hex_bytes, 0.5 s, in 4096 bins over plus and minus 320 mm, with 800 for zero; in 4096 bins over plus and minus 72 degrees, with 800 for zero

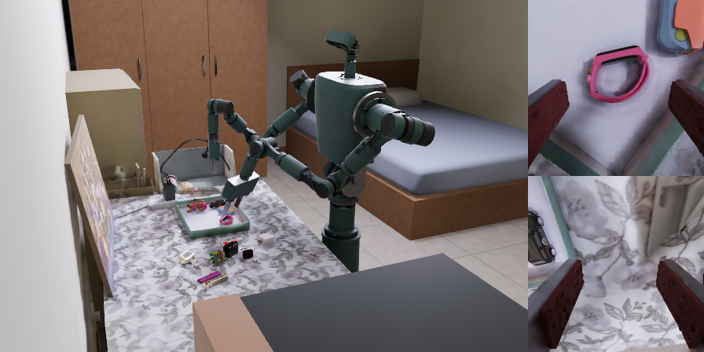R -212 737 2110, 0 100 1, -13 -1 99, 43. L -125 797 1840, -36 91 21, 59 5 80, 58. Camera 872, 0 34 94, 100 0 0

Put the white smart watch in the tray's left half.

80080080080080080080081680177380080080057E
